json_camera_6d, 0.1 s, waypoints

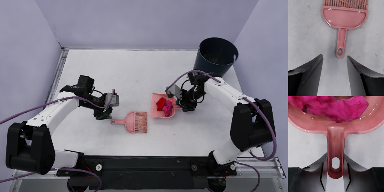R 207 61 866, -40 46 79, 14 -83 55, 24. L -163 81 825, 69 31 66, 10 86 -51, 45. Camera 845, 0 -51 -86
{"right": {"position": [0.207, 0.061, 0.866], "rotation": [-0.907, -0.328, -0.265, 0.138, -0.825, 0.548], "gripper": 0.024}, "left": {"position": [-0.163, 0.081, 0.825], "rotation": [0.718, -0.414, -0.559, 0.098, 0.856, -0.508], "gripper": 0.045}}

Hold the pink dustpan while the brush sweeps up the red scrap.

{"right": {"position": [0.147, 0.057, 0.870], "rotation": [-0.823, -0.396, -0.406, 0.149, -0.841, 0.520], "gripper": 0.000}, "left": {"position": [-0.167, 0.045, 0.807], "rotation": [0.674, -0.561, -0.481, 0.305, 0.804, -0.511], "gripper": 0.045}}
